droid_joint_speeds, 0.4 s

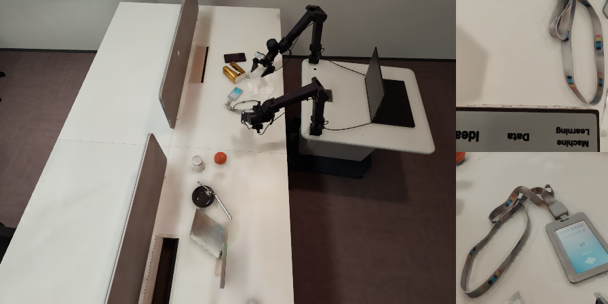R joints 29 103 51 31 -26 6, 397 -4 130, 52 78 -35, 74 -62 -27, 87. L joints 23 105 88 -65 35 10, 382 350 136, 29 -49 -82, 10 -84 54, 57. Camera 421 1155 1258, 6 -45 -89, -99 -14 0

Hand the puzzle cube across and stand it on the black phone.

[0.23, 0.10, 0.15, 0.11, -0.06, 0.10, 0.00, -0.28, -0.12, -0.12, -0.01, 0.19, -0.23, 0.81]
